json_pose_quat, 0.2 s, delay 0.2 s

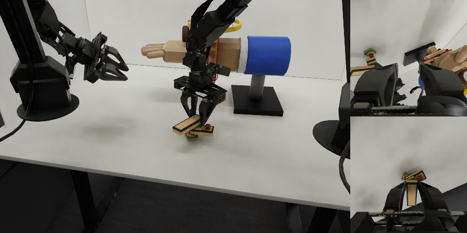R 208 1 75, -2 -2 -100, -54 -84 3, 31. L 241 223 178, 45 -63 -64, 88 19 44, 29. Camera -451 -73 476, 84 17 -52, 20 -98 0
{"right": {"position": [0.208, 0.001, 0.075], "rotation": [0.013, 0.960, -0.281, -0.005], "gripper": 0.031}, "left": {"position": [0.241, 0.223, 0.178], "rotation": [0.421, 0.634, 0.645, -0.071], "gripper": 0.029}}

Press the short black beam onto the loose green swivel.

{"right": {"position": [0.212, 0.010, 0.082], "rotation": [0.001, 0.961, -0.277, 0.001], "gripper": 0.000}, "left": {"position": [0.244, 0.224, 0.177], "rotation": [0.420, 0.635, 0.645, -0.071], "gripper": 0.030}}
